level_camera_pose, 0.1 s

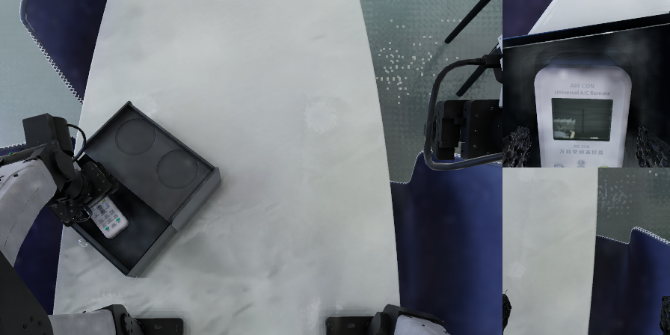R 285 415 211, 0 88 47, 100 0 1, 94. L -317 699 194, -11 99 10, 73 1 68, 71. Camera 725, 1 94 35, 100 -1 0
R571604303500588547600500501094 L421675298489599510573501568071

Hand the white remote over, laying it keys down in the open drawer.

L421676299489599511574501568071
